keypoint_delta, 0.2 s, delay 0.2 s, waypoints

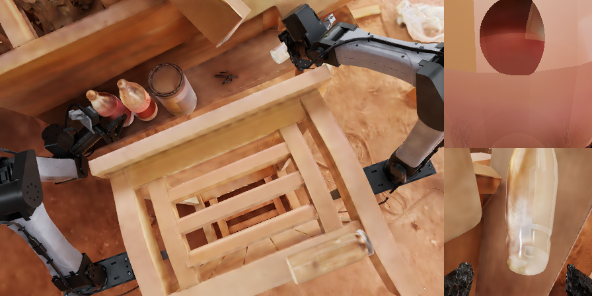R 134 807 507, -16 82 56, 53 55 -65, 70. L -404 859 346, 65 15 75, 76 -5 -65, 70. Camera 890, -9 97 25, 100 9 0

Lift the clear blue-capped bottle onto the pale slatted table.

R506505500506502503510503494 L502505497489503508515504488
